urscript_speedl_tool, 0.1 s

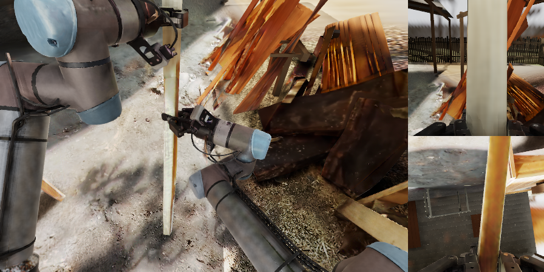R -117 424 467, -90 1 43, -42 -14 -89, 23. L -65 160 538, 45 22 86, 88 0 -47, 40. Camera 1130, 0 75 66, 100 0 0

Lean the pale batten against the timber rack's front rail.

speedl(in_tool([0.000, 0.000, 0.000, -0.01, 0.02, 0.01]), a=5) # right
rq_move(254) # right
speedl(in_tool([0.000, 0.000, 0.000, 0.00, 0.00, 0.00]), a=5) # left
rq_move(229) # left
